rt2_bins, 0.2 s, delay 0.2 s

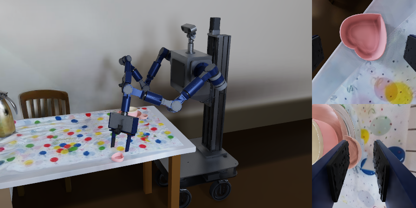R 488 -166 113, 24 54 -81, 0 -83 -55, 24. L 681 484 67, 22 18 -96, 64 -76 0, 85. Base. Camera 975 1884 825, -31 -89 -34, -94 33 0

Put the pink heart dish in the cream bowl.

0 128 128 128 128 128 128 183 132 131 114 128 128 128 1 128 128 128
